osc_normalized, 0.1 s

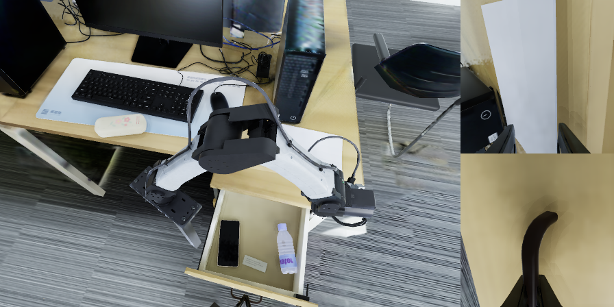R -71 -34 -219, 77 32 -54, 50 22 84, 9. L 319 6 35, 76 32 -57, -55 -18 -82, 31. Camera -87 10 683, 40 30 -87, 60 -80 0

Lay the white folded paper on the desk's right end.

[0.000, 0.000, 0.000, 0.000, 0.000, 0.000, 1.00, -0.036, -0.024, 0.019, -0.028, 0.002, 0.023, 0.35]
